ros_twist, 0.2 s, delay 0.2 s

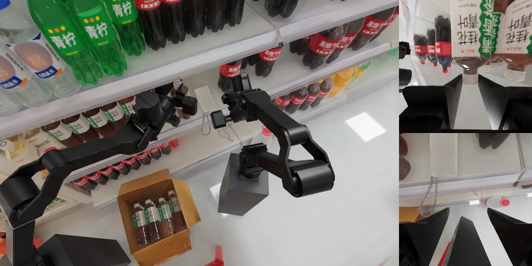R 210 -391 431, 41 -6 -91, -14 -99 0, 74. L 316 -222 596, 70 -71 -8, 71 70 0, 25. Camera -142 -92 1083, 46 -21 -86, -42 -91 -1

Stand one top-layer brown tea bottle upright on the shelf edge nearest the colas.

right_twist: {linear: {x: 0.000, y: 0.000, z: 0.000}, angular: {x: 0.00, y: 0.00, z: 0.00}}
right_gripper: {position: 0.074}
left_twist: {linear: {x: 0.000, y: 0.001, z: -0.051}, angular: {x: 0.03, y: 0.02, z: 0.00}}
left_gripper: {position: 0.020}
